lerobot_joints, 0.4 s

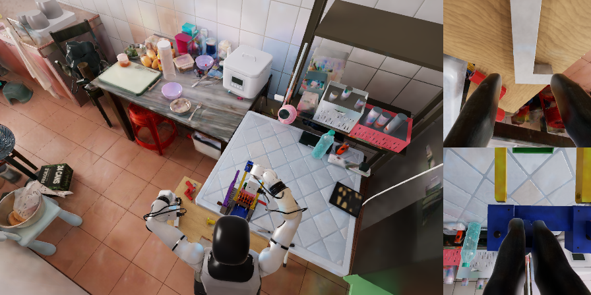R joints -126 -49 96 29 0 -31 76, 378 -116 264, 44 -15 -89, 38 92 3, 6. L joints -107 79 -129 19 54 -42 -5, 289 285 52, 25 1 -97, -8 100 -1, 46. Camera -139 36 1199, 57 3 -82, 8 -100 2
{"right_j1.pos": -126.2, "right_j2.pos": -49.3, "right_j3.pos": 95.5, "right_j4.pos": 28.5, "right_j5.pos": 0.0, "right_j6.pos": -30.5, "right_j7.pos": 76.0, "right_grip.pos": 8, "left_j1.pos": -107.0, "left_j2.pos": 79.1, "left_j3.pos": -129.4, "left_j4.pos": 19.1, "left_j5.pos": 54.2, "left_j6.pos": -42.0, "left_j7.pos": -4.8, "left_grip.pos": 56}

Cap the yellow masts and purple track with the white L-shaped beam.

{"right_j1.pos": -125.9, "right_j2.pos": -49.4, "right_j3.pos": 95.6, "right_j4.pos": 27.5, "right_j5.pos": -0.4, "right_j6.pos": -29.6, "right_j7.pos": 75.7, "right_grip.pos": 0, "left_j1.pos": -107.0, "left_j2.pos": 79.1, "left_j3.pos": -129.4, "left_j4.pos": 19.1, "left_j5.pos": 54.2, "left_j6.pos": -42.0, "left_j7.pos": -4.8, "left_grip.pos": 57}
